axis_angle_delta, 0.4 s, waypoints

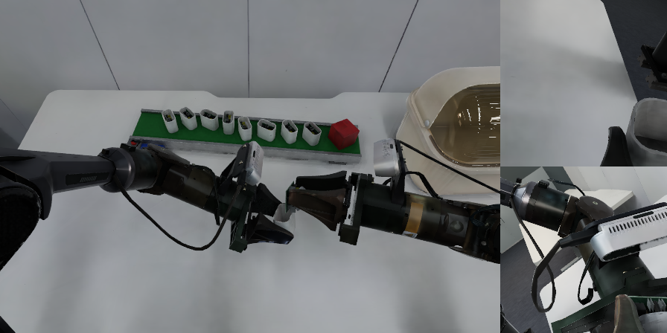R 225 -42 282, 33 94 -12, 80 -34 -50, 38. L 214 -24 194, -23 -90 -37, -93 10 35, 48. Camera -13 33 677, 58 0 -82, -1 -100 0

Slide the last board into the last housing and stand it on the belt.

right position: 0.3 1.0 -0.5; rotation: 0.86 -0.49 0.16 1.8; gripper: 0.0
left position: 0.0 0.0 0.0; rotation: -0.17 0.32 0.93 0.1; gripper: 0.3
